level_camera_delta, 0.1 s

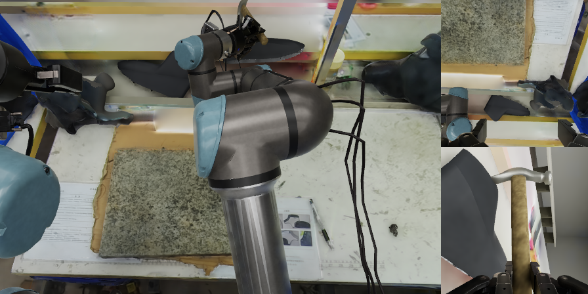R 120 690 825, 65 36 67, 27 -93 25, 25. L -278 416 363, 2 86 51, -100 2 -1, 87. Camera 859, 0 85 52, 100 0 0

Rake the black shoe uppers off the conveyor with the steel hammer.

R515497479501500500475
